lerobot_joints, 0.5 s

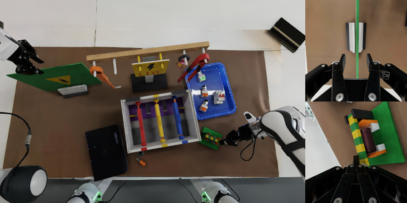R joints -22 2 6 -135 27 95 -69, 341 -382 81, -44 60 -66, 44 -50 -75, 0. L joints 2 39 5 -44 -6 77 89, 692 494 279, -9 -6 -99, -98 -16 10, 48. Camera 454 18 866, 15 -2 -99, 0 -100 2
{"right_j1.pos": -22.4, "right_j2.pos": 1.5, "right_j3.pos": 5.9, "right_j4.pos": -135.1, "right_j5.pos": 27.1, "right_j6.pos": 94.9, "right_j7.pos": -68.5, "right_grip.pos": 0, "left_j1.pos": 1.7, "left_j2.pos": 38.5, "left_j3.pos": 5.5, "left_j4.pos": -43.9, "left_j5.pos": -6.5, "left_j6.pos": 77.4, "left_j7.pos": 88.9, "left_grip.pos": 55}

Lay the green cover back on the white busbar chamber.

{"right_j1.pos": -25.6, "right_j2.pos": 1.4, "right_j3.pos": 4.4, "right_j4.pos": -124.1, "right_j5.pos": 22.0, "right_j6.pos": 84.5, "right_j7.pos": -66.5, "right_grip.pos": 0, "left_j1.pos": 1.7, "left_j2.pos": 38.5, "left_j3.pos": 5.5, "left_j4.pos": -43.9, "left_j5.pos": -6.5, "left_j6.pos": 77.4, "left_j7.pos": 88.9, "left_grip.pos": 54}
